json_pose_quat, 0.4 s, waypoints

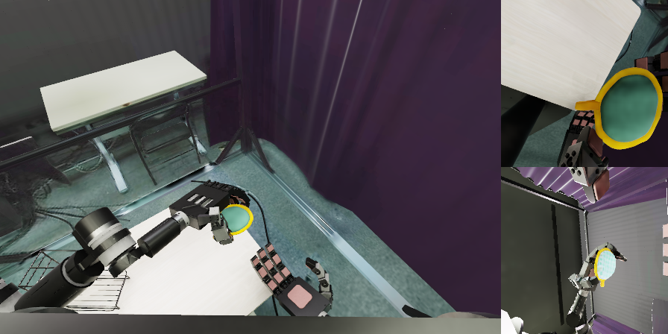R 405 -135 208, 98 -15 10, 14 99 9, 112, tips -34 85 167, 50 206 224, 48 232 198, 46 251 166. L 458 78 327, -8 -94 -32, -76 -15 63, 89, tips -37 -92 160, 24 -196 197, 1 -213 169, -3 -231 139. Base. Camera 109 0 997, 67 2 -74, 1 -100 -1
{"right": {"position": [0.405, -0.135, 0.208], "rotation": [0.740, 0.081, 0.667, -0.022], "gripper": 0.112, "thumb": [-0.034, 0.085, 0.167], "index": [0.050, 0.206, 0.224], "middle": [0.048, 0.232, 0.198], "ring": [0.046, 0.251, 0.166]}, "left": {"position": [0.458, 0.078, 0.327], "rotation": [0.541, 0.728, -0.363, 0.212], "gripper": 0.089, "thumb": [-0.037, -0.092, 0.160], "index": [0.024, -0.196, 0.197], "middle": [0.001, -0.213, 0.169], "ring": [-0.003, -0.231, 0.139]}, "base": [0.000, 0.000, 0.000]}

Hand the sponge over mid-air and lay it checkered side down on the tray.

{"right": {"position": [0.405, -0.135, 0.207], "gripper": 0.111, "index": [0.051, 0.206, 0.224], "middle": [0.049, 0.232, 0.198]}, "left": {"position": [0.495, 0.185, 0.217], "rotation": [0.470, 0.803, -0.211, 0.300], "gripper": 0.088, "thumb": [-0.036, -0.092, 0.160], "middle": [0.001, -0.214, 0.169]}}
